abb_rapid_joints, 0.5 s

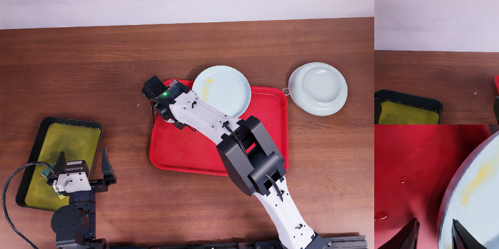R joints 39 138 108 -56 33 5, 422 -14 27, 39 -38 -84, 45 -72 53, 27. L joints 5 0 1 -5 0 0, 244 268 181, 99 8 -7, 8 -100 -1, 96. Camera 29 28 902, 37 -1 -93, -4 -100 0
T_ROB_R: MoveAbsJ [39.0,137.5,107.7,-56.4,32.9,4.9], vmax, fine, tool0;
T_ROB_R: g_MoveTo 26.7;
T_ROB_L: MoveAbsJ [4.6,0.4,0.9,-4.8,0.2,0.0], vmax, fine, tool0;
T_ROB_L: g_MoveTo 95.6;

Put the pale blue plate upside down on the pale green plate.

T_ROB_R: MoveAbsJ [38.6,137.5,106.8,-56.4,33.0,4.2], vmax, fine, tool0;
T_ROB_R: g_MoveTo 22.2;
